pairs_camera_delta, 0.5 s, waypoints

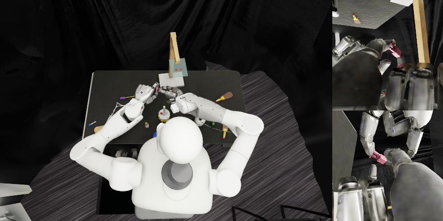R -41 -124 1082, -98 -15 17, -20 23 -95, 31, tips -42 -81 200, -39 -120 200, -17 -80 100, 3 -81 93, 21 -87 83. L -57 -125 1084, 42 -23 88, 7 -96 -29, 27, tips -34 85 197, -35 123 199, -13 80 100, 8 81 93, 26 87 83. Camera 1275, 1 -35 -94

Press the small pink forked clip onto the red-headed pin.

R: position x=-10 y=-8 z=+3 rotation rx=+0.1 ry=-0.2 rz=-0.1 grip=-1 | L: rotation rx=-0.1 ry=+0.0 rz=-0.1 grip=-27 thumb thumb_x=+0 thumb_y=+0 thumb_z=+0 index index_x=+0 index_y=+0 index_z=+0
